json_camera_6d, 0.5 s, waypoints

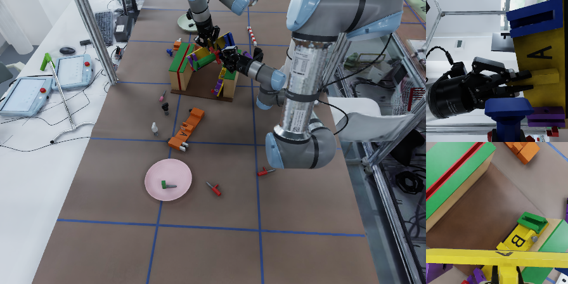R -12 -467 1296, 20 44 88, 85 -52 7, 21. L 30 -403 1199, -80 -49 35, 1 58 82, 26. Camera 1026, 0 -58 -82
{"right": {"position": [-0.012, -0.467, 1.296], "rotation": [-0.482, -0.734, 0.479, 0.854, -0.517, 0.067], "gripper": 0.021}, "left": {"position": [0.030, -0.403, 1.199], "rotation": [0.605, -0.654, 0.455, 0.006, 0.575, 0.818], "gripper": 0.026}}

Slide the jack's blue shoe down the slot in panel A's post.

{"right": {"position": [-0.009, -0.464, 1.296], "rotation": [0.065, -0.902, 0.427, 0.976, -0.032, -0.217], "gripper": 0.000}, "left": {"position": [0.030, -0.403, 1.199], "rotation": [0.604, -0.654, 0.455, 0.006, 0.575, 0.818], "gripper": 0.000}}
